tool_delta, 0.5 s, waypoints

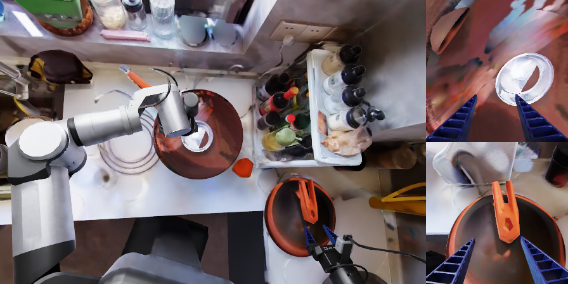R 524 766 -202, -1 71 71, 100 0 2, 73. L 28 818 146, 12 99 3, 99 -12 5, 62. Camera 910, 18 97 13, 98 -18 0

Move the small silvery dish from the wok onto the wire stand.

R500500500501499500502 L495503510499497503501
